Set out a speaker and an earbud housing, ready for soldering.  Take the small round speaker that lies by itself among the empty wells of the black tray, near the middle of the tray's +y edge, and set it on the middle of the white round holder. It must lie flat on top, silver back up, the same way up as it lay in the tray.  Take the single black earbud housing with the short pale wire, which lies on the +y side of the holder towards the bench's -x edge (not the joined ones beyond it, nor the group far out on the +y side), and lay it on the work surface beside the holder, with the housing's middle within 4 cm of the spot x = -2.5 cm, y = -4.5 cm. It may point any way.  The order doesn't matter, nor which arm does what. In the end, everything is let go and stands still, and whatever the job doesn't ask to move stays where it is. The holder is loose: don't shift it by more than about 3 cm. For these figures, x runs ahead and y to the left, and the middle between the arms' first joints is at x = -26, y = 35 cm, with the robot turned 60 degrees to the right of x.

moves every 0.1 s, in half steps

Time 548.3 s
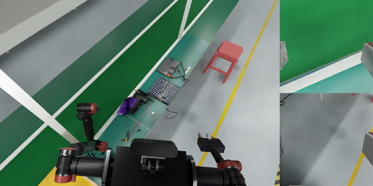C559 R620788341504565576600500494070e627766218 L419786376500596530581482556070e431772317

L518500495498514502495
R498508496 L538494495500528504495
R498508496 L567494489500538504491
R498504496 L591494481498544504493
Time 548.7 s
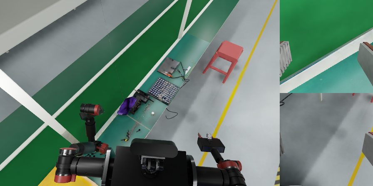C559 R620788341504565576600500494070e627766218 L428786374503596527591486539062e432772316

L607496476498550506491
L614498473498554506493
L616502473496556506490
L616504473497558508493
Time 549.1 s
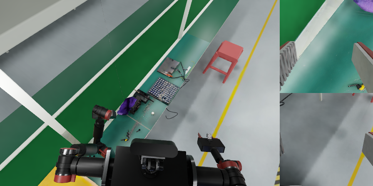C559 R620788341504565576600500494070e627766218 L451786368508597523600492501051e439772314

L616508473499560508491
L616512471498562506493
L614518471496560506490
L612522474496560506493
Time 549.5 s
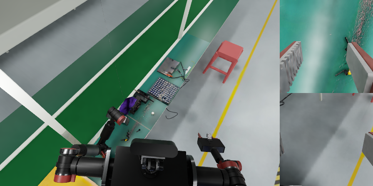C559 R620788341504565576600500494070e627766218 L475791362510598515591497458040e444771313

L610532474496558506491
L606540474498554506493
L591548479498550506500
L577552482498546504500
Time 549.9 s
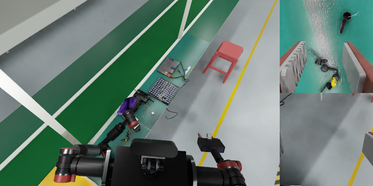C559 R620789341504565576600500494070e627766218 L495801356509599508568500427034e448770313

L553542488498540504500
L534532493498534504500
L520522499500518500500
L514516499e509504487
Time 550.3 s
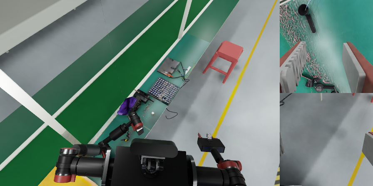C559 R620789341504565576600500494070e627766218 L500807355508600505553500415033e448770314

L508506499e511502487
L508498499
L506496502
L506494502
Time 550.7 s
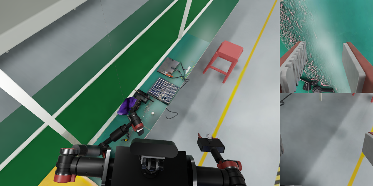C559 R620789341504565576600500494070e627766218 L501809354508600505553500415033e449770313

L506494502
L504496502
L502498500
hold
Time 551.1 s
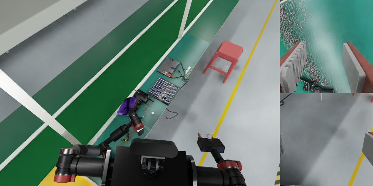C559 R620789341504565576600500494070e627766218 L501809355508600505553500415033e449770313

hold
L506498522502486498500
L511496541504472498500
L517496567506462496500
L520496587506456494500
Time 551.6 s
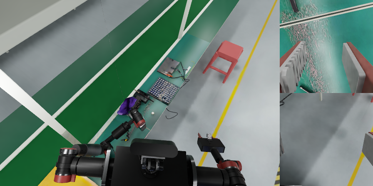C559 R620789341504565576600500494070e627766218 L504808365509599510571501429033e452768315

L518496577508456493500
L514498559508458493500
L509500537504470496500
L506498524504482498500
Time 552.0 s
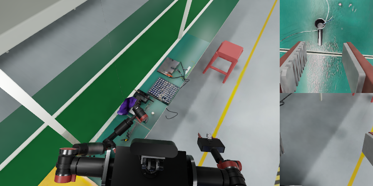C559 R620789341504565576600500494070e627766218 L506808376509598517587500450033e456764317

L503498512502492498500
hold
hold
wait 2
L498518502500500500495
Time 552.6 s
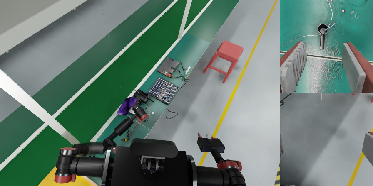C559 R620789341504565576600500494070e627766218 L507808378510598518588500452032e456764317

L494536502500502500495
L494540500500502502492
L496538500502502502493
L500528500502502500495
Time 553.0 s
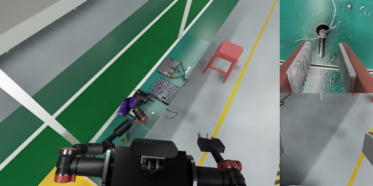C559 R620789341504565576600500494070e627766218 L506816378510598518587500451024e454766316

L498520500
L500510500500500500483
L500502500498500500484
L500500500500500500492
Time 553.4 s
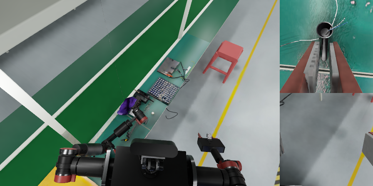C559 R620789341504565576600500494070e627766218 L506818378510598518587501451009e454767315

hold
hold
hold
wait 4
L508484499500500500495
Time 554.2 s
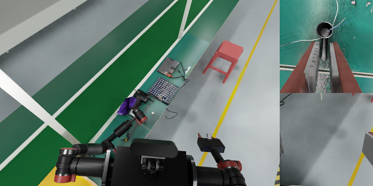C559 R620789341504565576600500494070e627766218 L506818378509598518587501451009e454766316

L516468497498500500505
L543472507
L566482519
L549502516
